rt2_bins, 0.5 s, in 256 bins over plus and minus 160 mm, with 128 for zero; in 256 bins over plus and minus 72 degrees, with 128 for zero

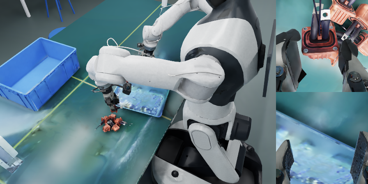R 394 -146 98, 12 9 -99, -78 -61 -15, 67. L 394 221 97, -28 3 -96, -47 86 16, 39. Camera -48 752 980, 32 -58 -75, -88 -48 0

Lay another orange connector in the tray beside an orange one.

0 110 107 131 110 125 161 111 130 97 127 134 115 162 203
